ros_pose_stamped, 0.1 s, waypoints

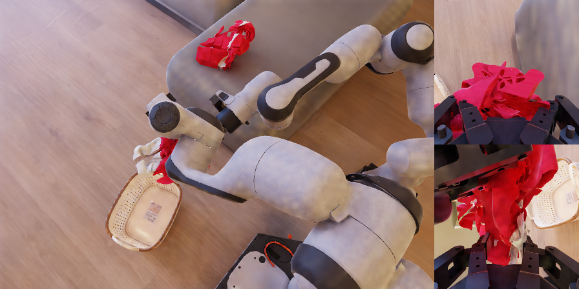R 556 164 407, 17 93 -31, -6 -31 -95, 38. L 657 134 385, 27 -30 -91, -18 -95 26, 7. Camera 284 387 1200, 27 -31 -91, -76 -65 0
right_pose: {position: {x: 0.5560, y: 0.1636, z: 0.4072}, orientation: {x: -0.807, y: 0.074, z: -0.050, w: 0.583}}
right_gripper: {position: 0.0377}
left_pose: {position: {x: 0.6567, y: 0.1338, z: 0.3854}, orientation: {x: 0.976, y: -0.068, z: 0.151, w: 0.145}}
left_gripper: {position: 0.0067}

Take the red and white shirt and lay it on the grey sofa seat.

right_pose: {position: {x: 0.5555, y: 0.1633, z: 0.4077}, orientation: {x: -0.807, y: 0.072, z: -0.053, w: 0.584}}
right_gripper: {position: 0.0000}
left_pose: {position: {x: 0.6554, y: 0.1392, z: 0.3817}, orientation: {x: 0.976, y: -0.066, z: 0.151, w: 0.142}}
left_gripper: {position: 0.0047}
